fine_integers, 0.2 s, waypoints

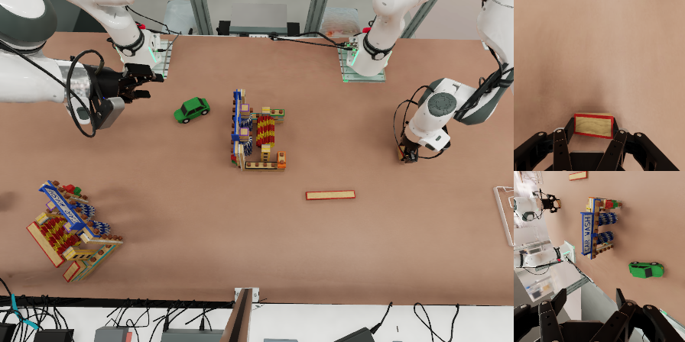R 403 -264 373, -46 59 -66, 10 -71 -70, 82. L 436 629 12, 1 26 -97, 100 -4 0, 64. Camera 839 24 935, -32 0 -95, -1 100 0
40300,-26415,37329,-23288,-3474,5242,8151,43612,62943,1231,-21227,-20432,-2783,6356

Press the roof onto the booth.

40274,-26428,37335,-23290,-3478,5249,8208,43378,62531,4593,-21547,-20106,-2814,2385
